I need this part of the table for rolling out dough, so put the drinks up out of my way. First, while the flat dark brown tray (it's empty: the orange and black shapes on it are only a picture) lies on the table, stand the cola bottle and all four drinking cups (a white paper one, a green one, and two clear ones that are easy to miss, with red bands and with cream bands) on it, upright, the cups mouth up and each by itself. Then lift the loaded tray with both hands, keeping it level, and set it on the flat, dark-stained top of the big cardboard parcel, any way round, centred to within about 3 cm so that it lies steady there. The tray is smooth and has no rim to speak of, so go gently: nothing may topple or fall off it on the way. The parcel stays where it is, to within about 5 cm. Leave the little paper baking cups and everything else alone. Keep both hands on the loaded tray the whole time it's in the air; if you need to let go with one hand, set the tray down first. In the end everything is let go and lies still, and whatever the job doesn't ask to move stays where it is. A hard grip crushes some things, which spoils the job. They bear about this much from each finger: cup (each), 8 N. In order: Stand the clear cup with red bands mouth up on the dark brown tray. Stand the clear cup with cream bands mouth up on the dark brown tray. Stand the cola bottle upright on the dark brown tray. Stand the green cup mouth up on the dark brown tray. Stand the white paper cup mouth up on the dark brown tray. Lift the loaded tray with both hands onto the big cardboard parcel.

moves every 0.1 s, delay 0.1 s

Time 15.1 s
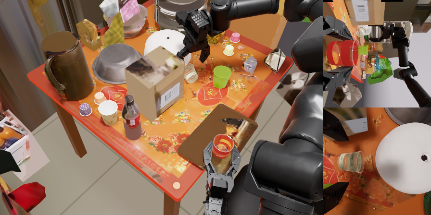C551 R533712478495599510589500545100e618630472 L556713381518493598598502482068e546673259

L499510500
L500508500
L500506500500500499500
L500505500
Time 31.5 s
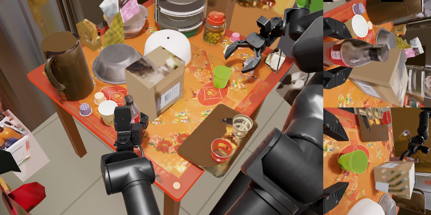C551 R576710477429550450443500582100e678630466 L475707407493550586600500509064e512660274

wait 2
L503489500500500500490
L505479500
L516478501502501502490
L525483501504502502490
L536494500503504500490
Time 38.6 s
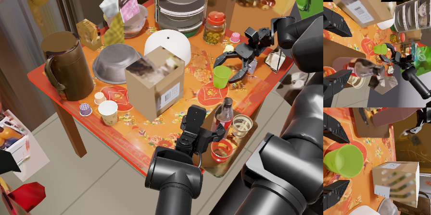C551 R565718469429550450443500582091e671636468 L539694393533551579592501461087e512637261

R501501499500500500495 L467504508498495501500
R501501499500500500495 L463504509498495501500
R501500499500500500495 L463504508498494501500
R500500500500500500495 L462502508498493501500
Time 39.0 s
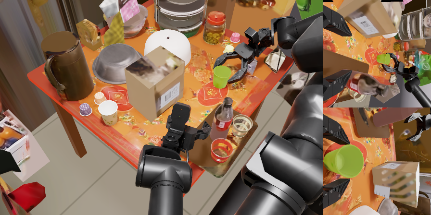C551 R565718469429550450443500582086e671636468 L527696396527554580594500467087e512641262

R500500500500500500495 L464503507497493501500
R500500500500500500495 L463503508497494501500e502520508
R500500500500500500495 L463502508498494501500e501521510
R500500500500500500495 L462502508498493501500
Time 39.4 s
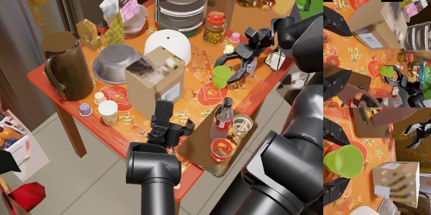C551 R565718469429550450443500582080e671636468 L511699399519558579597500477087e512648265

R500500500500500500495 L463503507497493501506
R500500500500500500495 L462503508497494501506
R500500500500500500495 L463503508497494501505
R500500500500500500495 L463503507498493500500
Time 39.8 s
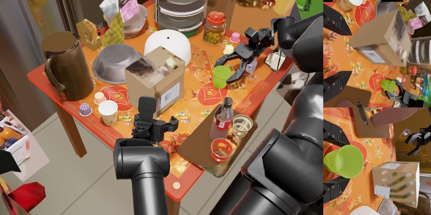C551 R565718469429550450443500582075e671636468 L496700402511562578599500486092e511654271

R500500500500500500495 L464503507498494500500
L464505507497494501500
L464504508497494501500
L464504507497494500500
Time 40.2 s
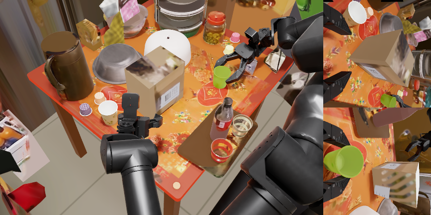C551 R565718469429550450442500582072e671636468 L484702404505564576600500493093e509657277

L463503507497493500500
L463503507497493501500e495509522
L464504507497494501500e495508523
L468503506498495500500
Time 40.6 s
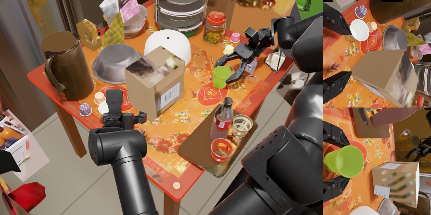C551 R565718469429550450442500582072e671636468 L469704407498568573600501502093e506660285

L478501504499496500500
L483503503499498500506
L482504502499499500506
L483503502499499500505
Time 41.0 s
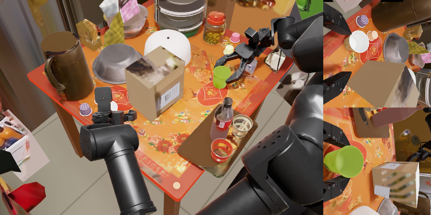C551 R565718469429550450442500582072e671636468 L460705408495569572600500507095e505661290

L486502502
L489501502
L491501502
L493501502500499500500
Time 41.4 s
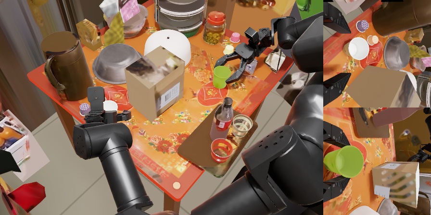C551 R565718469429550450442500582072e671636468 L455706409494570571600500507098e503660293

L494501501
L493501500
L493501501
L495501502499500500500
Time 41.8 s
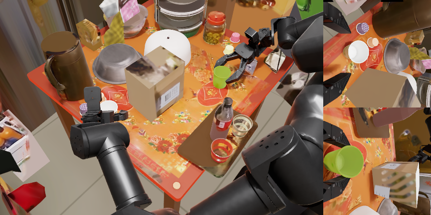C551 R565718469429550450442500582072e671636468 L452707409494570571600500508098e503660295

L497501501
hold
hold
hold
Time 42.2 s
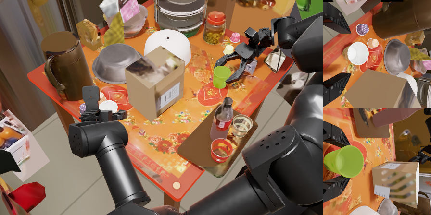C551 R565718469429550450442500582072e672635468 L451707409494571571600500508098e502660296

hold
R500486495500498499495
R500472490500496499509
R497470479501492501500
R496479470501489502500
R497487469500489501500
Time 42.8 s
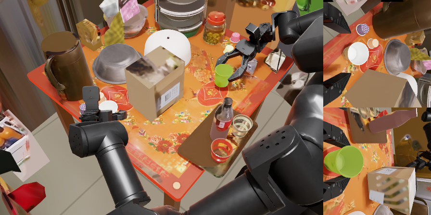C551 R565711460435551444435501576072e674632468 L451707409494571571600500508098e502660296

R496491469500488501500
R495493465499485501500
R495494466499486501500
R494495468499486501500
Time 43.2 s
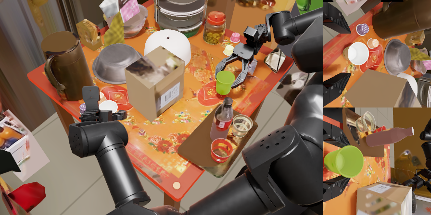C551 R565709449445551434423502564072e671633469 L451707409494571571600500508098e502660296

R495495465499485501500
R494496470499487502500
R497494469499487502500
R498492466500486502500
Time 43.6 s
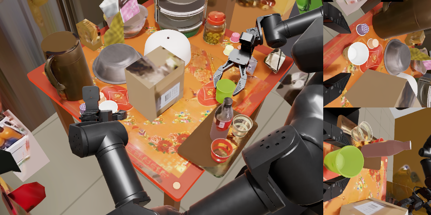C551 R564709436459550424412502548072e666636470 L451707409494571571600500508098e502660296

R498491467500487501500
R499496470500489501500e490511500
R500500474500490502500e491512499
R501502477500492502500
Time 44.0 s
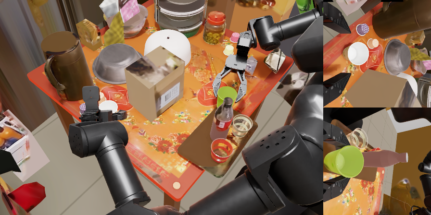C551 R564707424472550418406501533072e661639471 L451707409494571571600500508098e502660296

R501506486500495501500
R500509493
R501510497
R500508497
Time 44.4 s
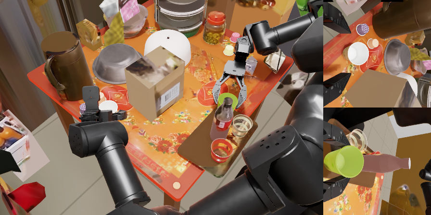C551 R564711419477550417404501527072e659642471 L451707409494571571600500508098e502660296

R499507498500499501500
R500506497
R500506498
R500506498
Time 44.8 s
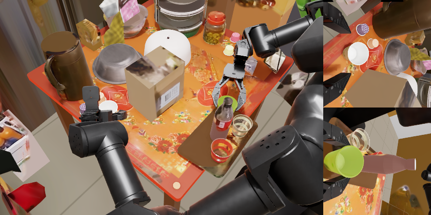C551 R565714419477550417404500527072e658644470 L451707409494571571600500508098e502660296

R499504498
hold
hold
hold
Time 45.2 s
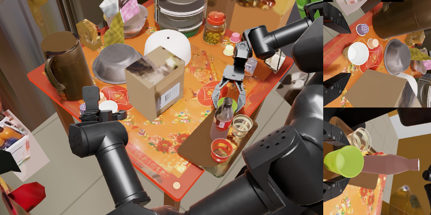C551 R565715418477550416404500527072e657645470 L451707409494571571600500508098e502660296

hold
hold
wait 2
R500500500500499500516
R500500500500499500515
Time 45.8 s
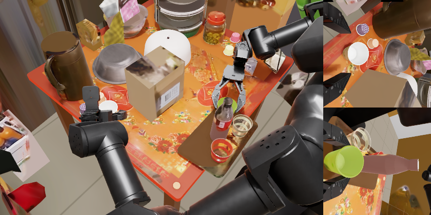C551 R564715418477550416404500526074e657645470 L451707409494571571600500508098e502660296

R500499500500499500512
R500499501500500500505
hold
hold
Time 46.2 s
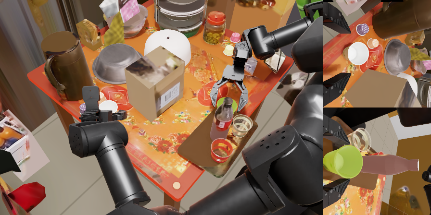C551 R564715418478550416403500526087e657645470 L451707409494571571600500508098e502660297

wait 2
R503488509 L500506507
R507477518 L500513514
R505481517 L501512512
R509485517 L499512511
R517483519 L497514514
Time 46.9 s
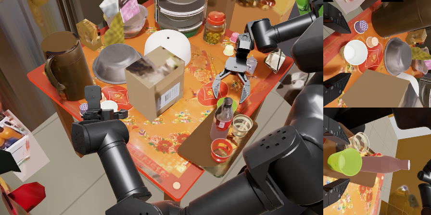C551 R567708424477550416403500526087e660641471 L451711413494571571600500508098e503661300

R513486517 L501512512
R517490514500499500500 L499511510500499500495
R524490515 L497512512500499500495
R523492517500499500500 L500513512500500500495
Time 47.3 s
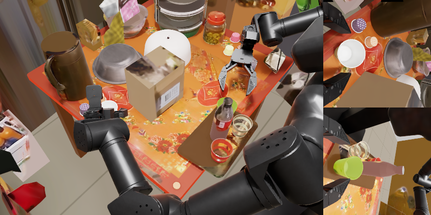C551 R574703430479549416403500525087e665637470 L451715418494570571600500509097e503663305

R525495516499499499500 L500506506500500500495
R529495515499498499500 L500501501500500500495
R530497516 L499500500500500500495
R520499510
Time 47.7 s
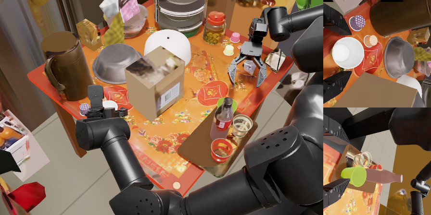C551 R584700437481549415403500522087e670633469 L451718421494570571600500508091e503664308

R516498508
R515496507500501500500
R514497508
R513498506500502500500
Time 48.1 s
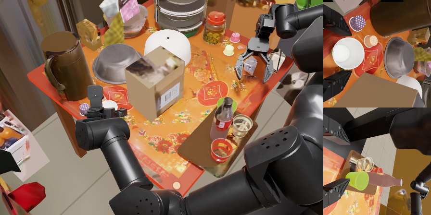C551 R591698441480549415403500523087e674630468 L450718421494570571600500508089e503664308

R510498505
R509499504
R507499502
R507499502500501499500
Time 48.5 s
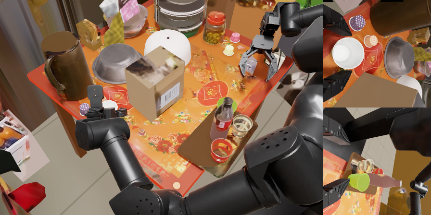C551 R594697443478549416403499525087e677629467 L450718421494570571600500508089e503664308

R507499502
R506499502
R505500501
R504501501 L500500500500500500495
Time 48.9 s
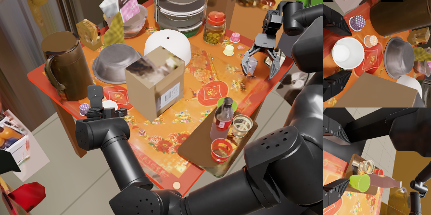C551 R596696444478549416403500526087e678627467 L451718421494570571600500508089e503664308

R503501500 L500500500500500500495
L500500500500500500495
L500500500500500500495
L500500500500500500495
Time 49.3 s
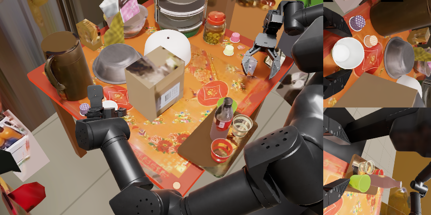C551 R596696444478549416403500526087e678627466 L451718421494570571600500508084e503664308

L500500500500500500495
L500500500500500500495
L500500500500500500495
L500500500500500500495
